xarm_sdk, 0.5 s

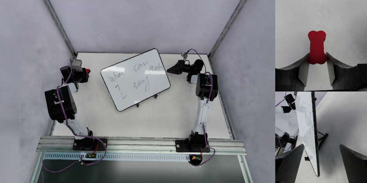R 501 -195 105, 22 97 2, 66 -13 -74, 83. L 458 401 88, 88 -16 -44, -14 -99 6, 36. Camera -173 23 949, 50 0 -86, 1 -100 0
right.set_servo_cartesian([501.2, -194.8, 104.8, -88.5, -42.0, -13.9])
right.set_gripper_position(807)
left.set_servo_cartesian([458.2, 401.3, 87.8, 171.7, -63.4, -0.7])
left.set_gripper_position(352)

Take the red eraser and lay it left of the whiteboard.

right.set_servo_cartesian([507.9, -192.1, 118.8, -86.0, -43.5, -18.0])
right.set_gripper_position(819)
left.set_servo_cartesian([516.9, 401.6, 71.1, 177.7, -69.9, 3.4])
left.set_gripper_position(0)
